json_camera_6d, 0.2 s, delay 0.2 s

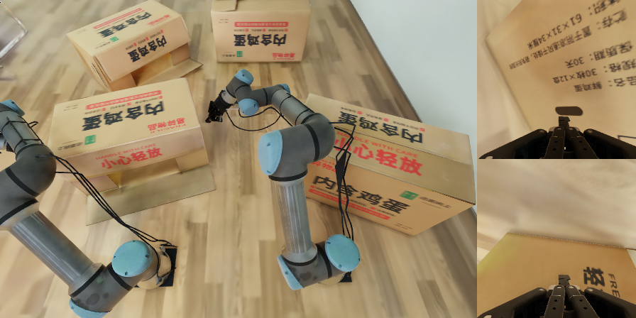R -152 -194 1212, -59 50 63, 32 86 -39, 0. L -829 -20 1101, 81 29 51, 58 -27 -76, 0. Camera 1060, -2 -56 -83
{"right": {"position": [-0.152, -0.194, 1.212], "rotation": [0.741, 0.025, 0.671, 0.321, 0.864, -0.387], "gripper": 0.000}, "left": {"position": [-0.829, -0.020, 1.101], "rotation": [0.086, -0.917, 0.390, 0.584, -0.271, -0.765], "gripper": 0.000}}

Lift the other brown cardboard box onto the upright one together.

{"right": {"position": [-0.152, -0.195, 1.212], "rotation": [0.741, 0.024, 0.671, 0.321, 0.865, -0.386], "gripper": 0.000}, "left": {"position": [-0.828, -0.019, 1.102], "rotation": [0.090, -0.916, 0.390, 0.586, -0.268, -0.765], "gripper": 0.000}}
